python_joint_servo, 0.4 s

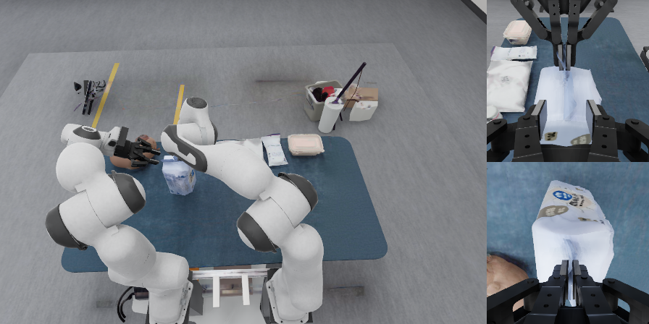R joints 88 11 -51 -108 30 123 66, 455 204 328, -1 34 -94, -100 -5 0, 4. L joints -6 0 39 -122 -48 84 88, 449 308 337, 2 -86 -51, -100 -3 0, 38. Camera -199 -46 1258, 56 -1 -83, -1 -100 1
right.servo_j([1.539, 0.199, -0.893, -1.881, 0.521, 2.155, 1.155])
right.gripper.move(0.004)
left.servo_j([-0.113, 0.006, 0.683, -2.135, -0.833, 1.470, 1.544])
left.gripper.move(0.038)

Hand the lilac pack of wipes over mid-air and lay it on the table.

right.servo_j([1.539, 0.198, -0.892, -1.882, 0.521, 2.155, 1.155])
right.gripper.move(0.000)
left.servo_j([-0.138, -0.035, 0.650, -2.222, -0.868, 1.556, 1.533])
